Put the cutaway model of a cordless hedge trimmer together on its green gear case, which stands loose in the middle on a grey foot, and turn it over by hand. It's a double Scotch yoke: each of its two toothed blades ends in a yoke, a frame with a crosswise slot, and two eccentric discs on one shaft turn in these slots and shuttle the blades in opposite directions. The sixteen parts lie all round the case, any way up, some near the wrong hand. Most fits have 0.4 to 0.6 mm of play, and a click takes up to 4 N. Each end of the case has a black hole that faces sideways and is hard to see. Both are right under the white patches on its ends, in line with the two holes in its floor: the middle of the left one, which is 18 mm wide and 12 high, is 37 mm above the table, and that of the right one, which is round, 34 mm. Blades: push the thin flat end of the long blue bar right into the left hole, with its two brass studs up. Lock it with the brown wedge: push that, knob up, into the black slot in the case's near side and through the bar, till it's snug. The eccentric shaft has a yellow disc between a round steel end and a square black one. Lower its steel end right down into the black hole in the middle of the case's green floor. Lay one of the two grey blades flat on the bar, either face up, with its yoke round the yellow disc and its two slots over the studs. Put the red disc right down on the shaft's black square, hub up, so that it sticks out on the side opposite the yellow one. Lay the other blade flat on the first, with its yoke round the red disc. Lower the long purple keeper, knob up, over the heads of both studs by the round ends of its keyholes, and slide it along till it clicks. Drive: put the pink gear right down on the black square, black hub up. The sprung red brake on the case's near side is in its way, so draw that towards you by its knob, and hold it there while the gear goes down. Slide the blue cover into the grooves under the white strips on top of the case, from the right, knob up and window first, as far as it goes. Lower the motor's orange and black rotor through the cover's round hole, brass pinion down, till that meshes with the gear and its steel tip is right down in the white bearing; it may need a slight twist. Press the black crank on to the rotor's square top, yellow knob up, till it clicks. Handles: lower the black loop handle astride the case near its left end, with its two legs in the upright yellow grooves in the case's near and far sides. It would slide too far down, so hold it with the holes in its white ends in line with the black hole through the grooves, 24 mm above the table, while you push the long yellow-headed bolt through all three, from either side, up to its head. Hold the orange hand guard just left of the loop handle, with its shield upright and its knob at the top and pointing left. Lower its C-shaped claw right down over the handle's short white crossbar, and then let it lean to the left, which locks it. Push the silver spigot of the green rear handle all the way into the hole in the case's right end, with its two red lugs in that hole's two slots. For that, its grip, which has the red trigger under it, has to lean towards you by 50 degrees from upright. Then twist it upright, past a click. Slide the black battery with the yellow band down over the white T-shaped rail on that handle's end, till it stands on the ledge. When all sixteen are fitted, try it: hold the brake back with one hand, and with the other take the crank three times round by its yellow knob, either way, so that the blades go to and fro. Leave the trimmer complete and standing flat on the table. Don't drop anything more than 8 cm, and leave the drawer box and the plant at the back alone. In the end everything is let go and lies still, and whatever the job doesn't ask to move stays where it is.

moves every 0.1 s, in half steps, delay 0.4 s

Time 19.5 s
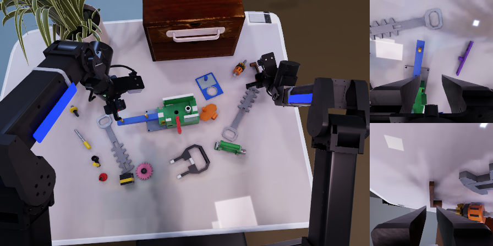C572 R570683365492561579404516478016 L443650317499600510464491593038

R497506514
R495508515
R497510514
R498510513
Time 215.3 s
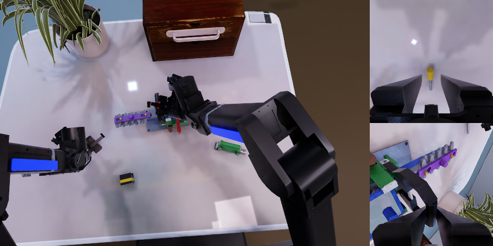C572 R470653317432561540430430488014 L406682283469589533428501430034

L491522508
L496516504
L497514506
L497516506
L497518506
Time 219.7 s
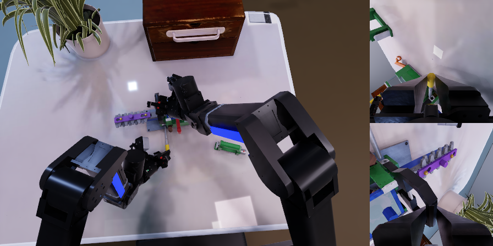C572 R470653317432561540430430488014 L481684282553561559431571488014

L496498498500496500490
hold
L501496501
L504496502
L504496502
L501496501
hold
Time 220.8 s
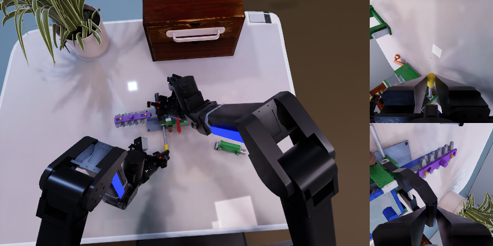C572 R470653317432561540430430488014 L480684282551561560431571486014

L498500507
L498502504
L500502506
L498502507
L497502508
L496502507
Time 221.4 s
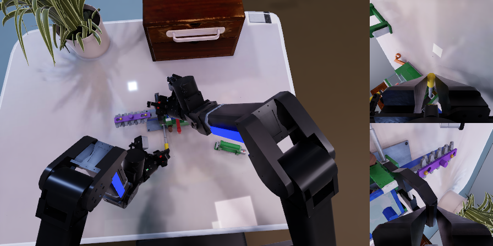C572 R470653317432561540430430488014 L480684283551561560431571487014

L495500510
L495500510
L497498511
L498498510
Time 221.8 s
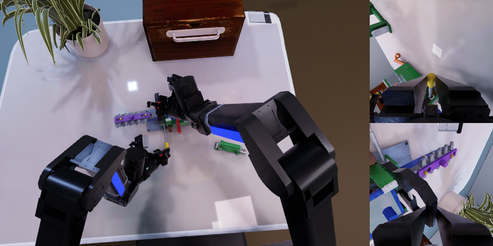C572 R470653317432561540430430488014 L481684284552561560431571486014

L498498510
L498498510
L497498511
L498498510
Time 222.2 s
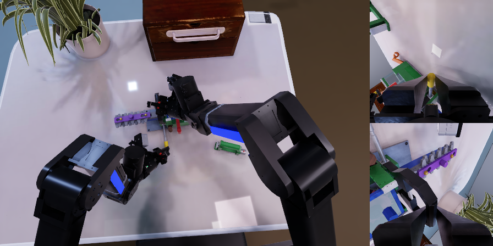C572 R470653317432561540430430488014 L480684285551562560431571485014

L498498510
L498498510
L497498511
L497498514
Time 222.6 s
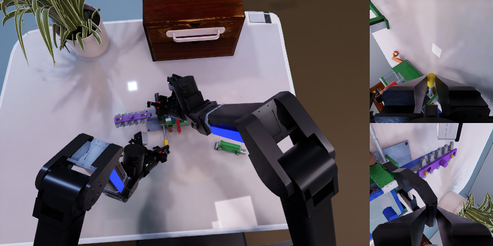C572 R470653317432561540430430488014 L480684287551562560431571485014

L497498517
L495498515
L495498515
L495498518
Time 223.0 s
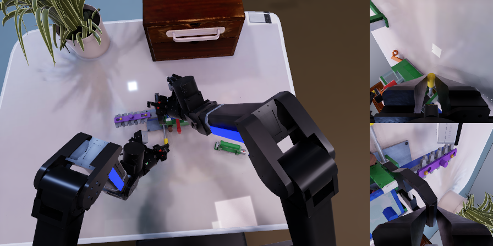C572 R470653317432561540430430488014 L480684288551562560431571485014

L495498518
L495500518
L495500518
L495500515
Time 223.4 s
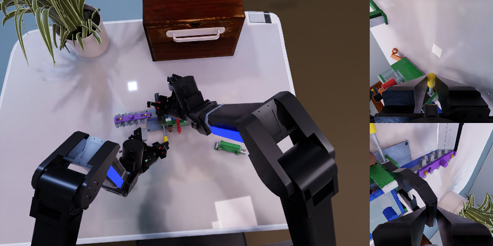C572 R470653317432561540430430488014 L479684290551562560431571486014

L495500515
L494500517
L494500517
L495500515
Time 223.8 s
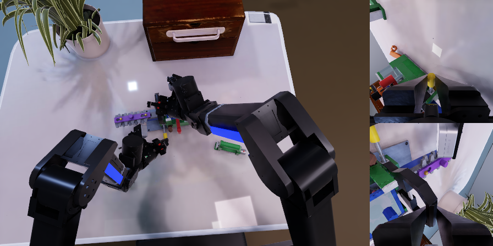C572 R470653317432561540430430488014 L479684293551561560431571486014

L495500515
L495500515
L495500515
L495500515
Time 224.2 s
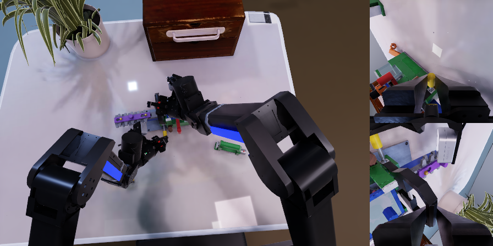C572 R470653317432561540430430488014 L478684295552561560431571486014

L497500514
L495500515
L495500515
L495500515
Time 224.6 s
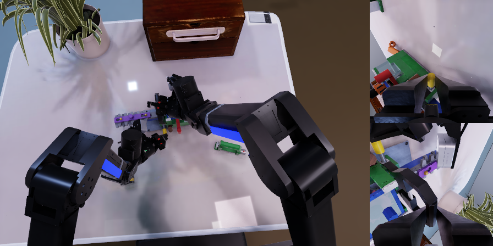C572 R470653317432561540430430488014 L478684298551562560431571485014

L495500515
L494498517504500502490
L494494517507500502490
L494494514506500500490
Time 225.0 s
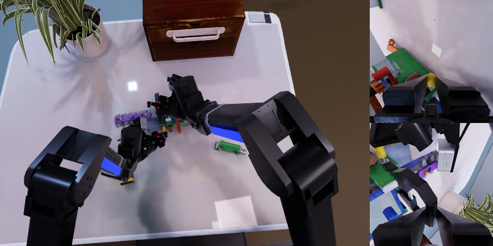C572 R470653317432561540430430488014 L478684299551562559431571485014

L495492518507498502490
L494488522510498502490
L494488522510496502490
L492484527510496502490
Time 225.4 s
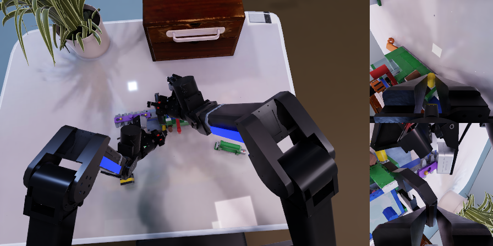C572 R470653317432561540430430488014 L478684300552562559431571486014

L491482531513496502490
L491482531513496502490
L491482528513496502490
L491482528513496502490
L489482527513496502490
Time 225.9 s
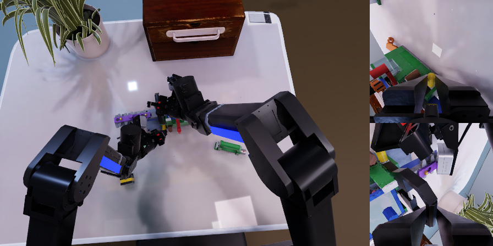C572 R470653317432561540430430488014 L478684301552562560431571486014

L489482527513496502490
L489482527513496502490
L491482525513496502490
L491484525510496502490
L500500500500500500490
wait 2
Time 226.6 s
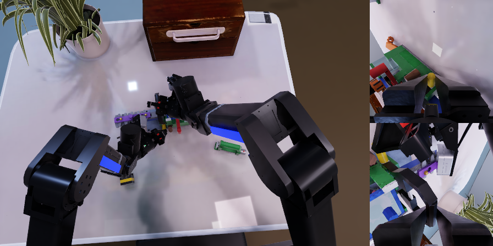C572 R470653317432561540430430488014 L477684301552561560431571486014

hold
L498498504
L498496504
L497494508503498500490
L494490514506496500490
L495490515506496500490
L492486521507496502490
L491482525510494502490
L491482525510494502490
L491482525510494502490
L491482525510494502490
L491482525510494502490
L491482525510494502490
L491482525510494502490
L491482525510494502490
L491482525510494502490
L491482525510494502490
R500500500500500500520 L495490515506496500517
R500500500500500500520 L498496507503498500518
R514488492500500500516 L489486491500500500514
R529476487 L490492452490506498500
R556458478503500497500 L466466458486502500500
R576448473504498496500 L450452467482498501500
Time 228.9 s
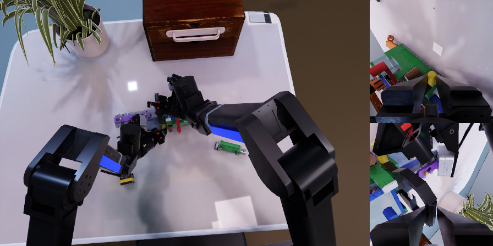C572 R470653317432561540430429488031 L476681306549558565431571488028

R609476485520484478500 L431428491477492502500
R633508498534468460500 L422424499469488502500
R644546510544454445500 L418422492465486500500
R638558510546444441500 L417424479462484500500
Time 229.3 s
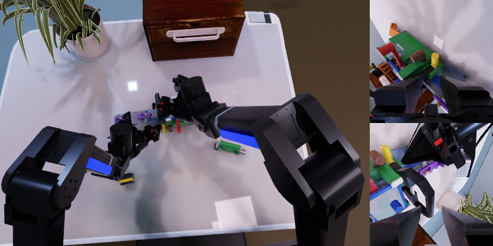C572 R478646313432561540430430488033 L468671305546557568431571487030

R633562504546436441500 L410436477458480499500
R633566498541434442500 L401446486456474497500
R622584490537434449500 L394472493452468496500
R609598485531438454500 L395492497451466494500
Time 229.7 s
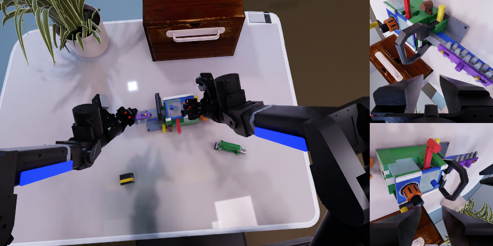C572 R499649314439568541421452462033 L452652310537563568431568474030

R553612489518458472500 L444514484461478493500
R506614503510476488500 L491530467472492491500
R484570507504490499500 L524534464479502489500
R493524504 L528528471483504488500
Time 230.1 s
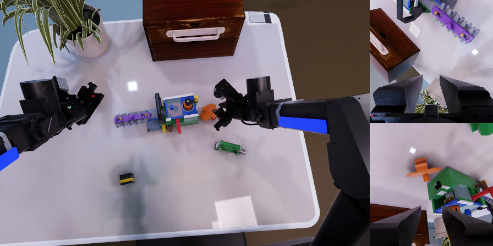C572 R526666313449578537436495424033 L427636316521575563438560449030

R500496506 L523526472485502490500
L525526474485502490500
L518518481489502494500
L510512488493502496500
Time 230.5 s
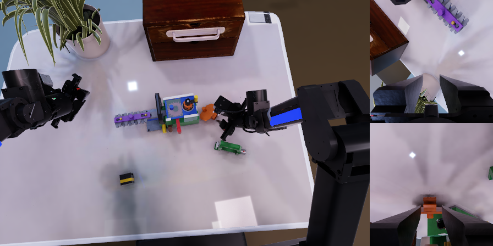C572 R526681312450579535444501417033 L423636315517579559441556442030

L504506493
L502504496
hold
hold
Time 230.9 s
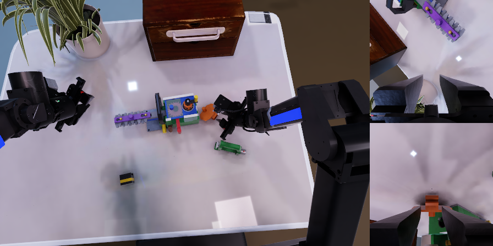C572 R526680313450579535444501417033 L425639313520581554442555440030

hold
R493512504
R486520508
R484526509
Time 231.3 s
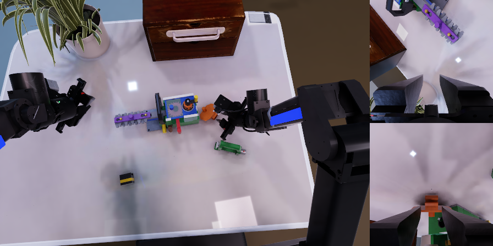C572 R526680312450579535444501417033 L426639312521582554443555439030

R489518505
R493514507
R493514510
R491518508
R491518505
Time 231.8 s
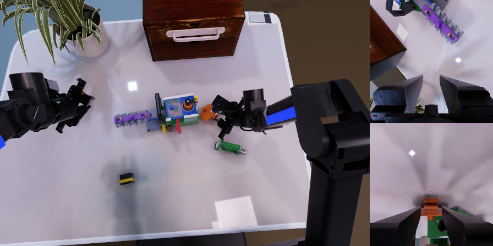C572 R524683313449579534445500417033 L426639312521582554443555439030

R493518507
R493514507
R496510504
R499506501
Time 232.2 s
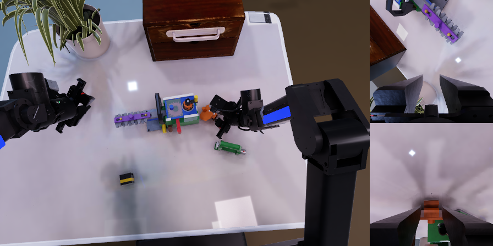C572 R523685314449579534445500417033 L426639312521582554443555439030

R499506501
R501506501
R500506500
hold
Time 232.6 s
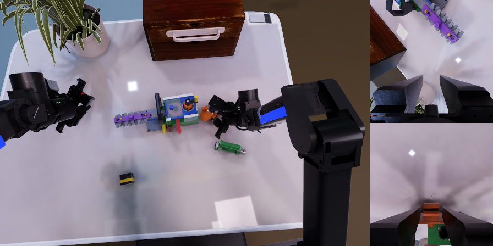C572 R522687315449579535445501417033 L426639312521582554443555439030

hold
hold
hold
hold
hold
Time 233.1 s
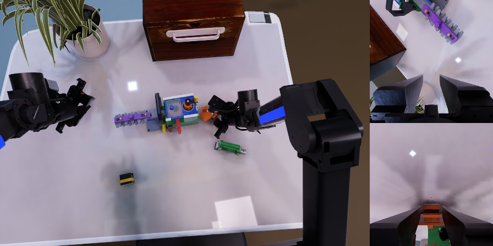C572 R522687315449579535444501417033 L426639312521582554443555439030

R500500500500498500479
R500500500500498500479
R500480500500500500488 L498538460479498489500
R500460500500500500489 L498578419458498479500
R512432483500496497489 L501602378439494467500
R524416464499492493489 L508598363432492460500
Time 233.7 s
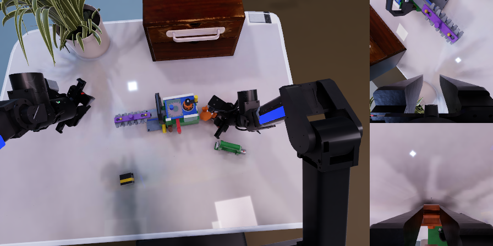C572 R522687315450579535444501417024 L426639312521582554443555439030

R526414426493488493490 L520574352429486451500
R526418399490484495490 L529558344427482445500
R478446383483482514490 L537528350427476440500
R431470383478482532490 L541510357425470438500
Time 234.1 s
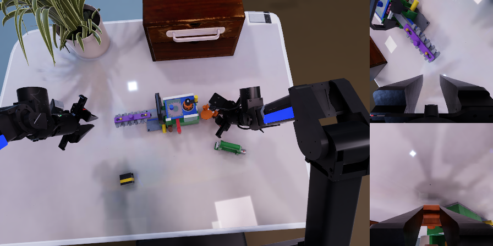C572 R524677312450580534445501416024 L425655294535590527455541421030

R397488382472482543490 L545482378428464438500
R389486391470486547490 L544466395431460439500
R391492396470488542490 L541450421431456439500
R396500392468486536490 L536442439432452440500
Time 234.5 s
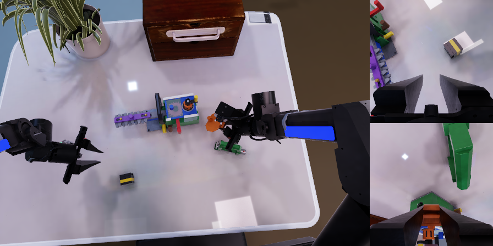C572 R524666296446581524452494412024 L429664270560580498475517405030

R401514392468484525490 L545446463441456449500
R404524395471484519490 L556456480449460457500
R398524401480484516490 L541472494470476474500
R391516408485484519490 L518482499482488487500
